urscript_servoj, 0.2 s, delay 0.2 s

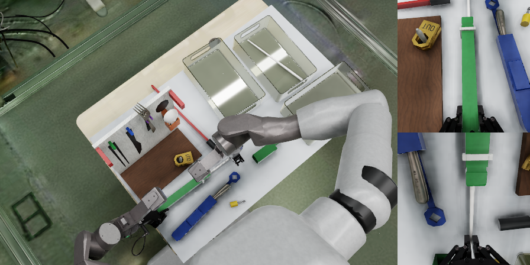R joints 32 53 -74 -105 -21 56 62, 272 -240 22, -3 -10 -99, 100 -7 -2, 3. L joints -8 32 44 -91 12 15 -56, 289 29 19, -4 -65 -76, -100 5 1, 23. Camera 109 34 1206, 23 -20 -95, -64 -77 0
servoj([0.5572, 0.9214, -1.2933, -1.8384, -0.3738, 0.9689, 1.0879]) # right
rq_move(243) # right
servoj([-0.1415, 0.5571, 0.7616, -1.5901, 0.2032, 0.2652, -0.9755]) # left
rq_move(172) # left

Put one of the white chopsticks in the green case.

servoj([0.6016, 0.8066, -1.3413, -1.8121, -0.4176, 1.0625, 1.1318]) # right
rq_move(255) # right
rq_move(255) # left
